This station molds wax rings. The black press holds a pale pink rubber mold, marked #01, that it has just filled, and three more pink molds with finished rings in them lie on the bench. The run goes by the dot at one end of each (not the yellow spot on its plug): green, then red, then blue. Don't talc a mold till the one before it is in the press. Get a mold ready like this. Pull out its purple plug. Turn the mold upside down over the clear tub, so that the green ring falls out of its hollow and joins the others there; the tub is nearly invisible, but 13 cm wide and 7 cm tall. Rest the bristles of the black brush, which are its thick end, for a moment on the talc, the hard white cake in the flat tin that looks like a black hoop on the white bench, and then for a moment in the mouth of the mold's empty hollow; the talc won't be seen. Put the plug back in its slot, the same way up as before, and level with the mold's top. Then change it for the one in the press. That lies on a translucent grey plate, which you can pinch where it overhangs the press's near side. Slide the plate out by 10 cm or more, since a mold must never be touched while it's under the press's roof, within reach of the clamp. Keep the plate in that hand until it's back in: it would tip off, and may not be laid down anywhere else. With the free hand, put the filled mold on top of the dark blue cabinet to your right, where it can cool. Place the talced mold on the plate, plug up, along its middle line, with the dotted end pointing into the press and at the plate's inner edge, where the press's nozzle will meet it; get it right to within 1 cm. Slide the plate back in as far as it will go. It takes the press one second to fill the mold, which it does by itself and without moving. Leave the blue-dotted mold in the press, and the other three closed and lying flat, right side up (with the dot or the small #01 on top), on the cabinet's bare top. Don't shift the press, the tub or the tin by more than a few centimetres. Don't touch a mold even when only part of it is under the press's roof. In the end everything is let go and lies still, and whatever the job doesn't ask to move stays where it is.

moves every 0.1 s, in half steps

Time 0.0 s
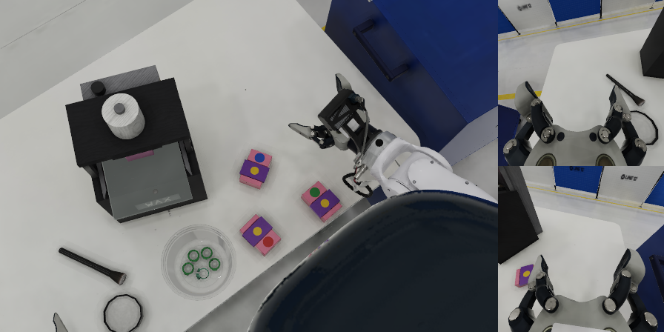C572 R529728358430518569568488572116e626698259 L406729254442519579581517556117e490696144

R504510478491502493495
R508522458481504485495
R512536423467506477484
R516546398455510470487
R514548384451510469480
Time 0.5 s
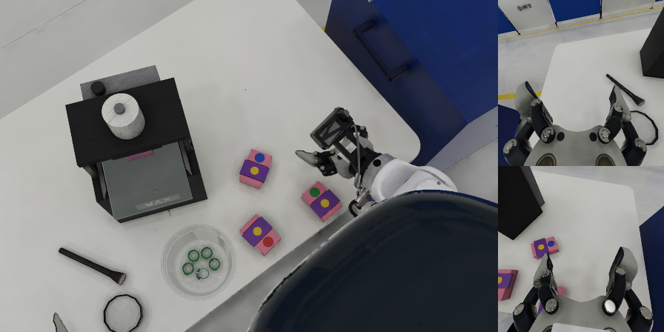C572 R533737344440546565571492570101e629696254 L406729254442519579581517556117e490696144

R515548383452508468486
R516546385452508468480
R513544389453510469486
R506530418464506477487
R500520442475504486493
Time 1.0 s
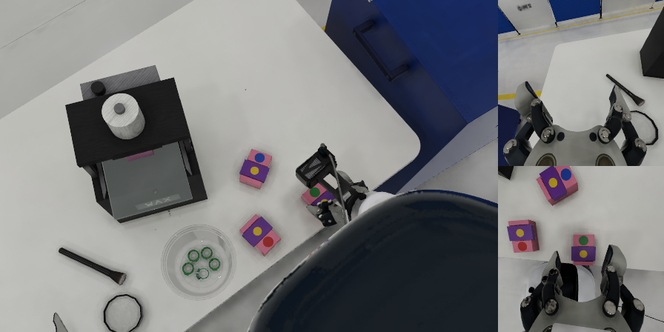C572 R538749315466585540576500565073e627697250 L406729254442519579581517556117e490696144

R500508474491502493500
R495502491
hold
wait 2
R504512505
R508524509
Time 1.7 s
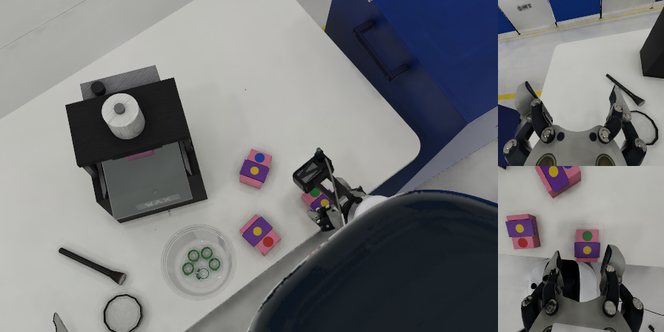C572 R538750313467587538576500565071e625698250 L406729254442519579581517556117e490696144

R510534510497500500500
R508540506
R506538505
R503534500
R498520499500500500469
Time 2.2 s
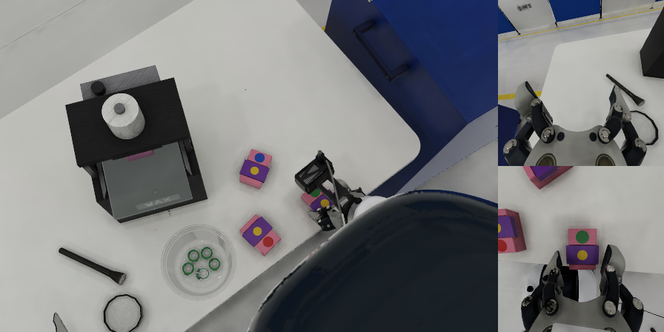C572 R539759315467587537576501565071e625698249 L406729254442519579581517556117e490696144

R500506497498500499469
R498498499500500500481
R499498502500500500484
R499500502500500500484
R500500500500500500484
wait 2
R500484500
R500468500
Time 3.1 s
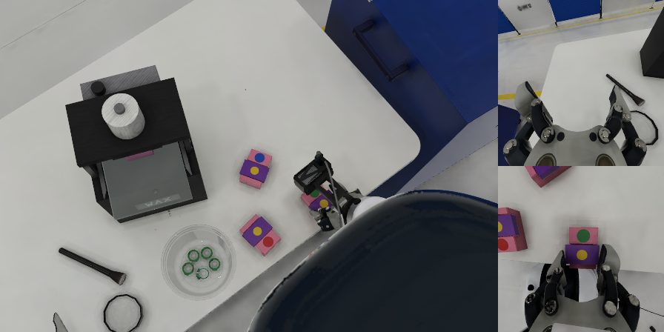C572 R539758314468587536576501565057e625698251 L406729254442519579581517556117e490696144

R494432508502498501490
R491408515502494501490
R460420558503470502490
R432448591502448501490
R463478616504442501490
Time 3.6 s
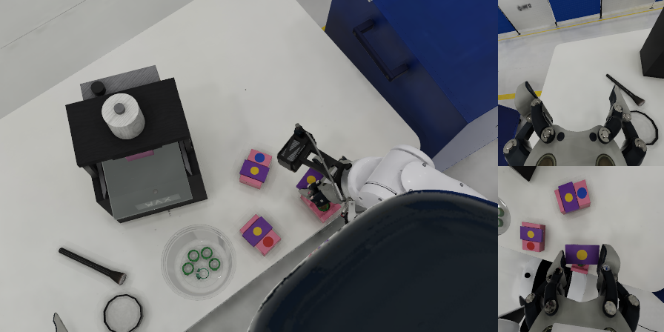C572 R531744322460588527559502581057e622700264 L406729254442519579581517556117e490696144

R496498613504438501490
R557528600504444498490e539448599
R590540586503448500490e555438576
R586566559502466494490
R555578537501482496490
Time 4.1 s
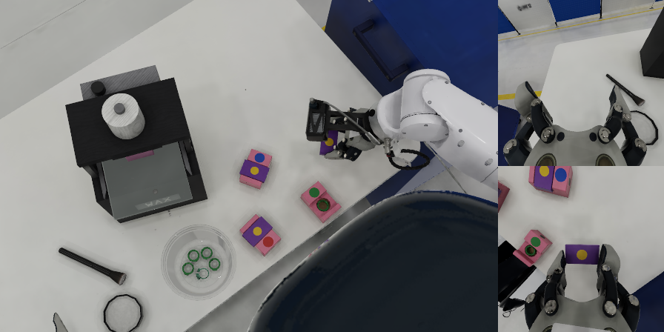C572 R542753345451587505511500599057e628690286 L406729254442519579581517556117e490696144

R523564510498490499490
R509544505
R498518499498500499514
R498504499498500499514e506488512
R497498500499500502511e509488512
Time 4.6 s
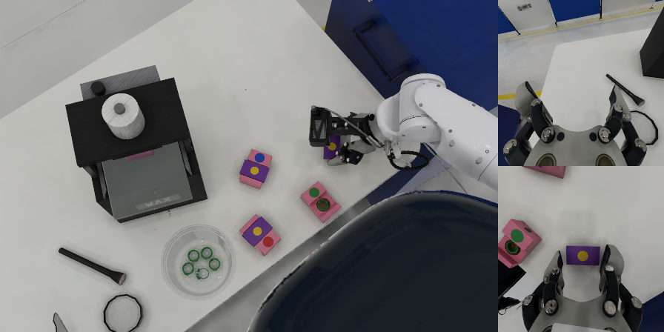C572 R544761345451587503508501600068e627690288 L406729254442519579581517556117e490696144

hold
hold
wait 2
R500474500502498501500 L493518509494494482491
R498450499 L484538518490488464491
R486448482514476511506 L481540534487482452479
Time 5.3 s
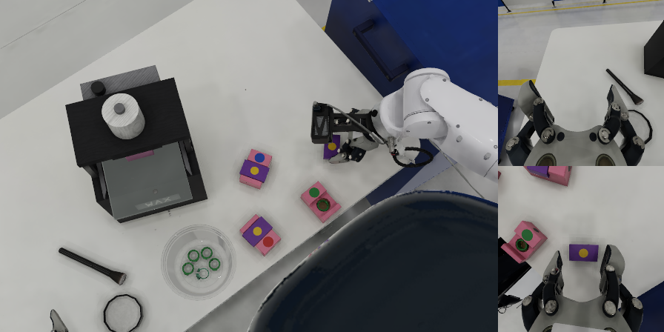C572 R543754345449586503504499600070e630687289 L404736256442535573579506560106e488698149

R473458463525454520506 L481550541481476442483
R478488440517444521510e532462515 L494542556477476442474
R481504430508440522507e521460532 L504538564473476443482
R500508419489438514509 L518526578471474449473
R505496412471440511506 L529524583465474450481
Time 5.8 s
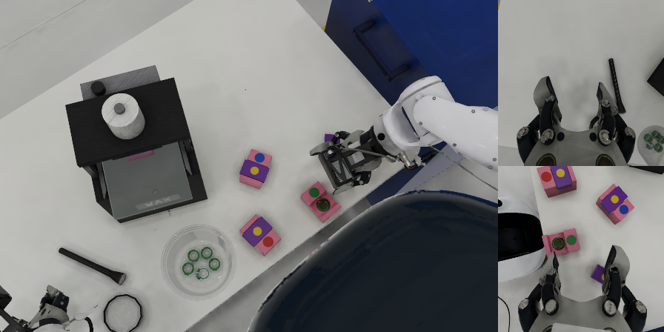C572 R537751326437573473454492588083e634679295 L406750267458580543558488580066e478702176

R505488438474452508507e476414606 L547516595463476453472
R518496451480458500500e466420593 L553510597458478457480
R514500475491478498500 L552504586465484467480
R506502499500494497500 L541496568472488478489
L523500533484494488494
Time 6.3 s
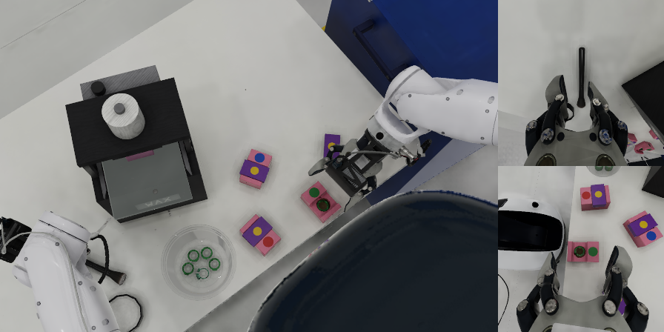C572 R539749318444567451435501576089e629667310 L418753286481598509541499591034e467692210

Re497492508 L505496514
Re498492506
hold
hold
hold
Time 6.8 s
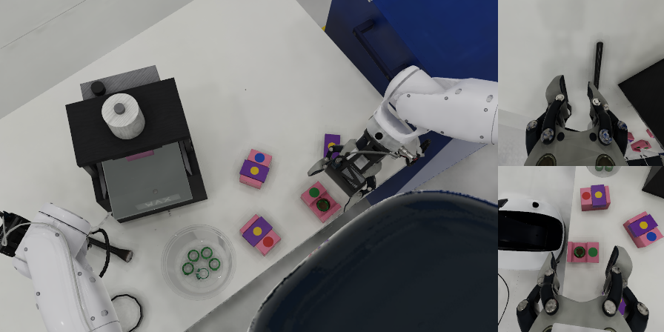C572 R538749318444567451435501576089e629666311 L419753287482598508541500591033e467690213

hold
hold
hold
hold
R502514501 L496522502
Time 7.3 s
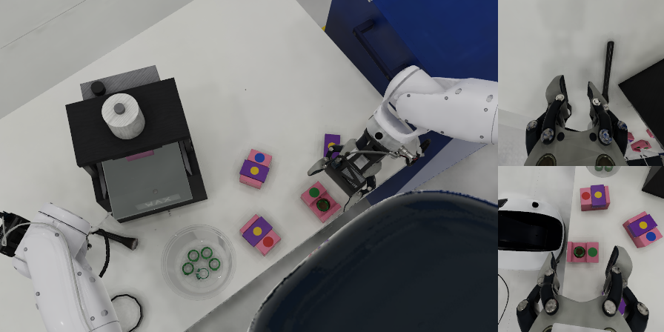C572 R538749318444567451435501576089e629666311 L419753286482598508541500591033e467690213

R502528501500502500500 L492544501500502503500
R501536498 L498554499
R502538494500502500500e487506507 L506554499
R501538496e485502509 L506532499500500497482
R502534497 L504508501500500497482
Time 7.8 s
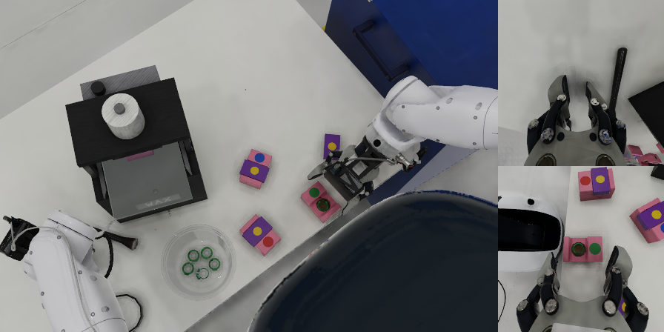C572 R539758318443567453436500577089e626668312 L417764286481598508541500591022e468690215

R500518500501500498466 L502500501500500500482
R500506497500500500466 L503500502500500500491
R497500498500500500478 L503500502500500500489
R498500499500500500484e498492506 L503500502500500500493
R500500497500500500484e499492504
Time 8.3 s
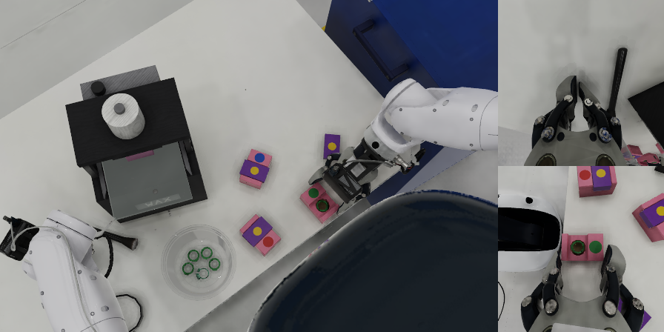C572 R539760318443568453436500577072e625668312 L417764286481598508541500591000e468689215

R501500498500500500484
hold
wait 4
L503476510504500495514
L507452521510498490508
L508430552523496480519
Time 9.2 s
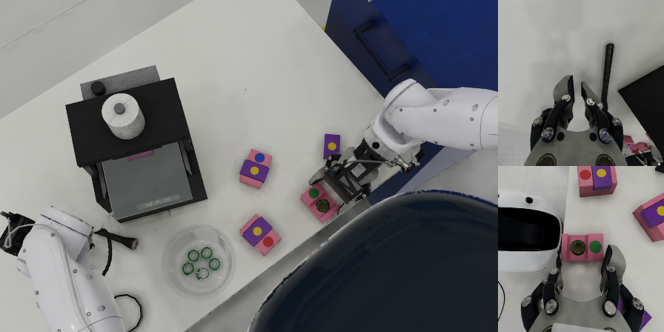C572 R539760318443568453436500577072e625668312 L419758290488598513540493591011e467689215

L516422571532494469514
L515462565529494472519
L513508551523494477512
L511522521510496487507
L502506507
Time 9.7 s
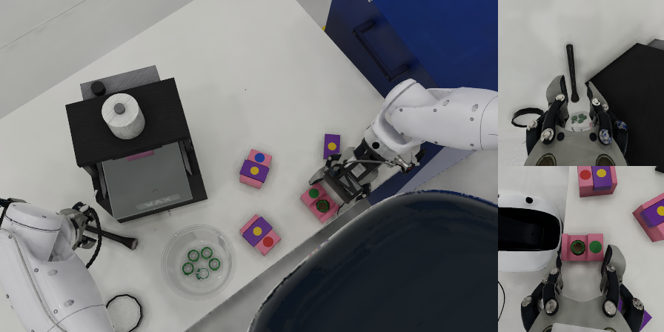C572 R539760318443568453436500577072e625668312 L423753302504595531533469589032e466685220

hold
hold
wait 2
L495520496
L492542491501498498500
L497552490
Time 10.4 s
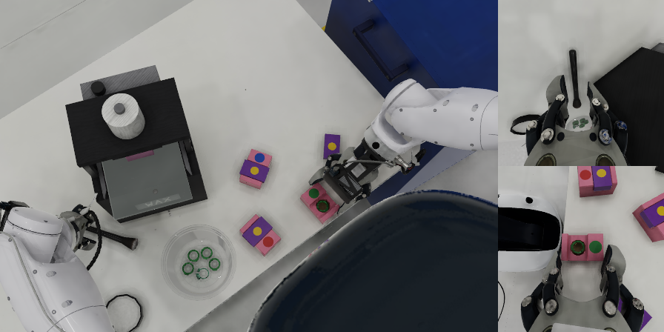C572 R539760318443568453436500577072e625668312 L421758302504595532533468589032e466684220

L501552496
L506534495497500498482
L516522492495502496482
L510504500500502497482
L509504502500502497491
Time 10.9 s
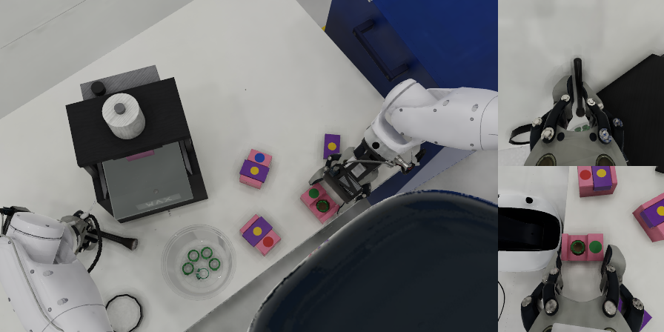C572 R539760318443568453436500577072e625668312 L420762301504595532532469589011e465682222

L510504500
L510504500
L510504500
L510504500
L510504500501500498491
L510504500501500498491
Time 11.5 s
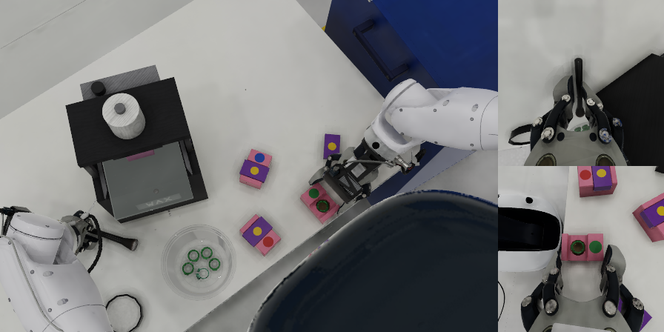C572 R539760318443568453437500577072e625668312 L420762301504595532532468589010e465682222

L507504501498502499492
L507504501
L507504501
L507504501
L507504501
L507504501
L507504501
L507504501
L507504501
L507504501
L507504501
L507504501
L507504501
L507504501
L507504501
L507504501
R498476499 L507504501
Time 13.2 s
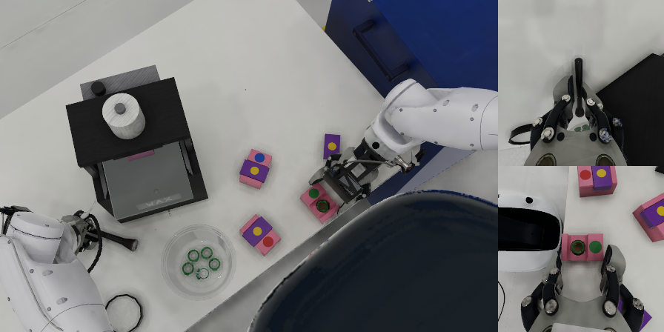C572 R539759318443568453437500577072e625667313 L420762301504595532532469589010e464682222

R497452498503498500490 L507504501
R472426483519488505490 L507504501
R449412468537480508490 L507504501
R424420448547470514490 L507504501
R414442441555466515490 L507504501
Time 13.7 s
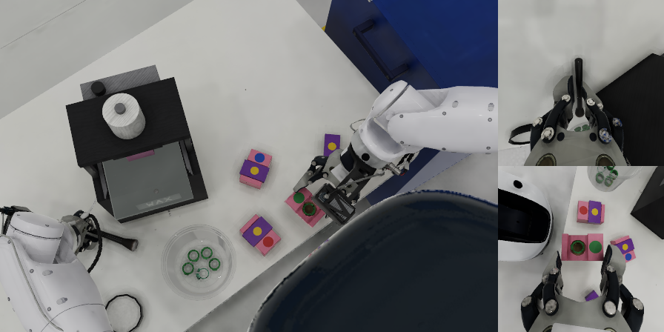C572 R530744313446575463428480566072e630660313 L420762301504595532532469589010e464682222

R404450438557468514490 L507504501
R399448441559470515490 L507504501
R392444446561472517490e438538518 L507504501
R387444453562476518490e420546519 L507504501
R381442461562482521490 L507504501
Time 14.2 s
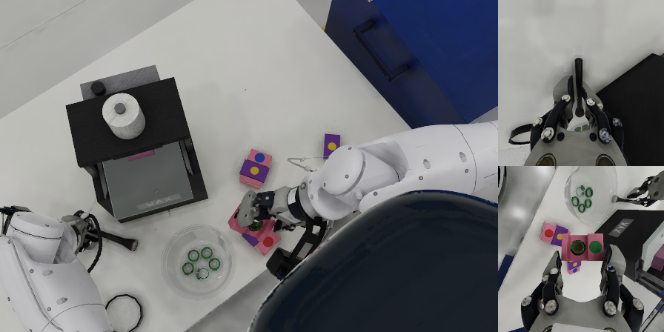C572 R504731302442581496421444524072e617669316 L420762301504595532532469589010e464682222

R379444464561486520490 L507504501
R385448469561488520490 L507504501
R391450471561490522490 L507504501
R420466476558492523490e408516494 L507504501
R444478477557494521490e425506495 L507504501
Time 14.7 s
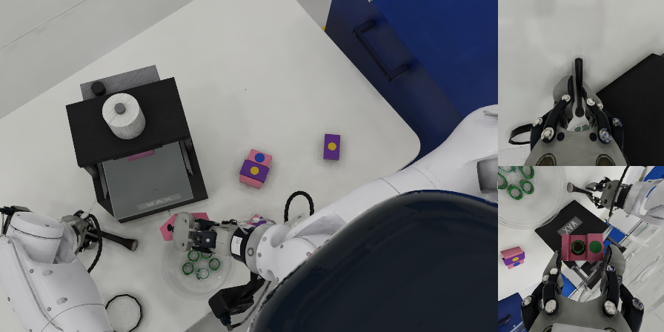C572 R476717295425556536435428476071e590681314 L420762301504595532532469589009e464682222

R473492486557496521490 L507504501
R489498484553498523490 L507504501
R503500487554500522490 L507504501
R504494485554498522490 L507504501
R504480485553498523490 L507504501
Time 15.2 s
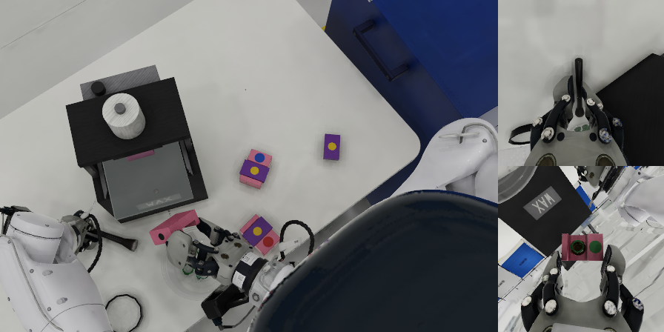C572 R474712293417514554451437440071e582684311 L420762301504595532532469589009e464682222

R504468488553500523490 L507504501
R503466490545500520490e492516484 L507504501
R503468492539498518490e497512488 L507504501
R502484497521500509490 L507504501
L507504501
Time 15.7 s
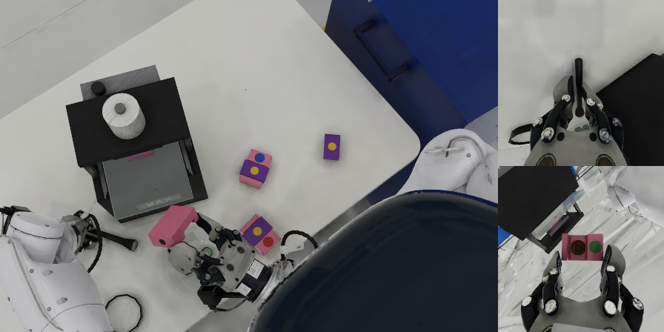C572 R475705291417485553459453422071e580687308 L420762301504595532532469589009e464682222

L507504501
L507504501
L507504501
L507504501
L507504501
L507504501
L507504501
L507504501
L507504501
L507504501
L507504501
R505508504481504498490 L507504501
R509516505464510495490 L507504501
R515520507447514494490 L507504501
